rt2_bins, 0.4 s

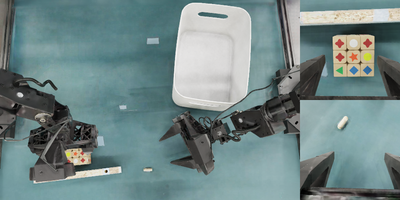R -135 -49 44, -30 82 -49, 88 43 19, 61. L -137 193 86, -39 -3 -92, -7 100 0, 61. Camera -169 -9 810, 22 1 -97, -2 -100 -1

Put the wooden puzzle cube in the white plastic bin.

0 128 128 128 128 128 128 0 127 128 121 128 128 128 3
